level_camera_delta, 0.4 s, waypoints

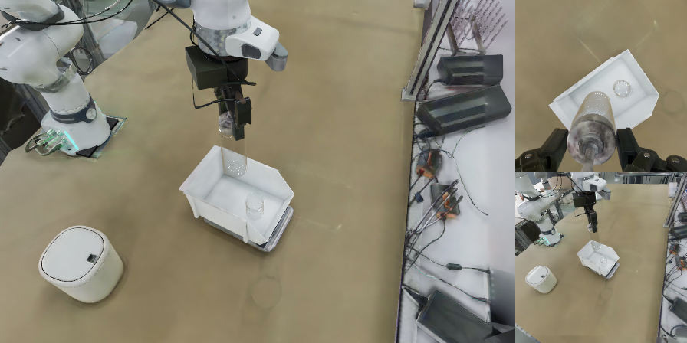R -58 519 529, -1 100 0, 45 0 -89, 53. Camera 836, -1 79 61, 100 1 0

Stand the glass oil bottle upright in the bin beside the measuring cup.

R476567488500500499460
